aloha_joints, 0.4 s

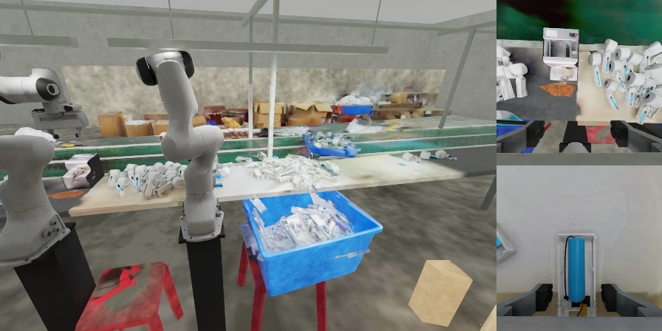R joints 40 23 -29 -160 92 170 56, 278 -355 15, -1 -1 -100, -100 1 1, 55. L joints 0 -38 1 -158 -1 120 44, 336 298 314, 1 -2 -100, 3 -100 2, 78. Camera -804 -339 559, 91 -19 -37, -20 -98 0
[-0.007, -0.661, 0.011, -2.749, -0.019, 2.099, 0.771, 1.00, 0.693, 0.405, -0.515, -2.797, 1.600, 2.959, 0.974, 0.71]

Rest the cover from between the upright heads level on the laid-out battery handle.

[-0.007, -0.661, 0.011, -2.749, -0.019, 2.099, 0.771, 1.00, 0.728, 0.311, -0.570, -2.854, 1.377, 2.985, 1.151, 0.71]
